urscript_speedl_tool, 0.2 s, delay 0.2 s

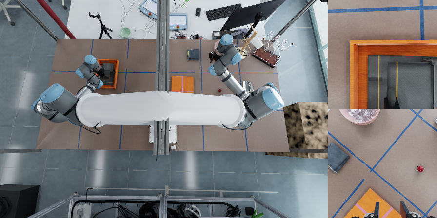R 398 1235 684, -1 100 0, 63 0 -78, 39. L -609 1471 684, -1 100 0, 5 0 100, 12. Camera 1576, -1 97 23, 100 1 0

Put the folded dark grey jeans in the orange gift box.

speedl(in_tool([0.000, 0.000, 0.000, 0.00, 0.00, 0.00]), a=5) # right
rq_move(139) # right
speedl(in_tool([0.002, -0.005, 0.004, 0.00, 0.00, 0.00]), a=5) # left
rq_move(254) # left
